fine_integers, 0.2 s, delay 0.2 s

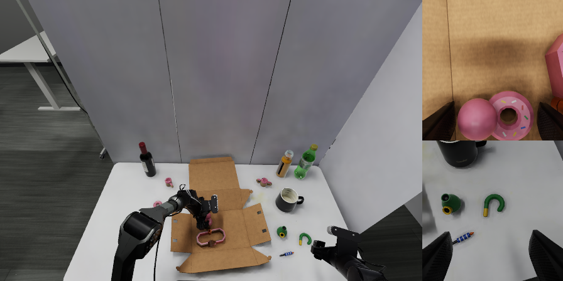R 192 -354 217, 60 -12 -79, -24 -97 -4, 66. L 361 55 21, 3 -36 -93, -100 -5 -1, 72. Camera -46 32 945, 71 2 -71, 3 -100 1
19162,-35432,21656,29072,-3711,10038,6600,36089,5506,2131,20797,-19727,3940,7200

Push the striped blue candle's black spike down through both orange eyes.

19670,-35080,20069,29840,-5419,8825,5326,36089,5780,4338,20873,-19656,3955,7096
